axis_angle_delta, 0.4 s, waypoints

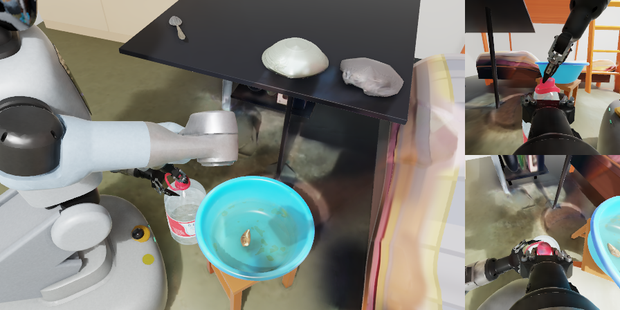R 336 90 348, 41 14 -90, 34 -94 0, 47. L 337 92 296, 65 -75 -15, -76 -65 0, 80. Camera 95 -718 1339, 33 60 -72, 88 -48 1

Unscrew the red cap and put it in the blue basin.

right position: -0.1 0.0 0.0; rotation: 0.02 0.00 1.00 18.1; gripper: 0.2
left position: 0.0 0.0 -0.1; gripper: 7.5
